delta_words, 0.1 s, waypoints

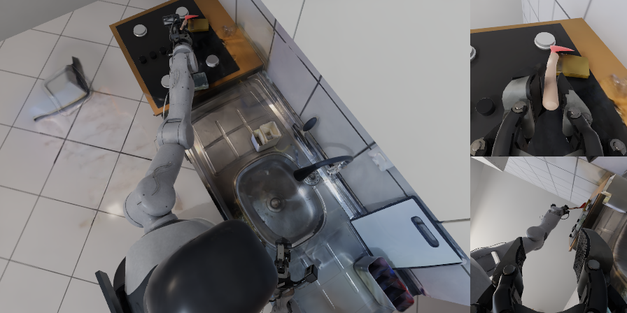R 168 1003 -2, -2 -35 93, 32 88 34, 58. L -236 968 912, -14 25 96, 98 -12 17, 10. Camera 1203, 0 95 31, 100 0 0

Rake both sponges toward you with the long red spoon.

R tipaway 0 open 1 L right 2 up 7 near 24 tipaway 1 ccw 2 close 10
